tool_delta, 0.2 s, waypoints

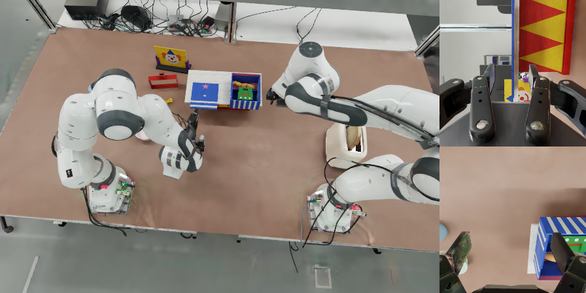R 283 902 603, 0 99 11, -100 -1 6, 85. L -96 1072 651, 30 1 95, 0 100 -1, 40. Camera 1190, 2 92 40, 100 -2 0

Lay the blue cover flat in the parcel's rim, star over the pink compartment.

R500500500500500501500 L500499501499502500501
